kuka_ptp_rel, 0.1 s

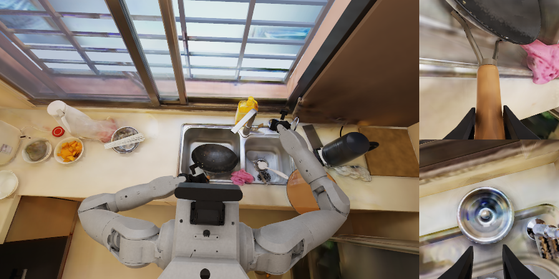R joints -36 -58 50 88 -105 -37 -48, 668 -425 84, 49 -13 -86, -26 -97 0, 29. L joints 18 53 -64 -132 129 2 -55, 289 13 70, 16 -54 -83, 28 -78 56, 27. Camera 76 2 1281, 37 0 -93, 4 -100 1

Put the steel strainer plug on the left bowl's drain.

R: PTP_REL {A1 -0.95, A2 -0.36, A3 1.75, A4 0.14, A5 -0.60, A6 0.95, A7 0.16}
R: GRIP(28.7)
L: PTP_REL {A1 0.97, A2 0.25, A3 -0.93, A4 0.01, A5 0.41, A6 -0.38, A7 0.32}
L: GRIP(0.0)
